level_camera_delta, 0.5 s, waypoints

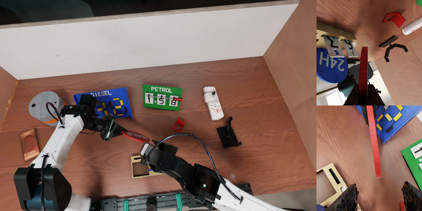R -34 653 144, -58 57 58, 43 -40 81, 45. L -158 701 225, 79 62 -3, 36 -42 83, 7. Camera 878, -2 89 45, 100 2 0

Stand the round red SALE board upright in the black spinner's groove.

R500500500500500500501 L515503500498507500493
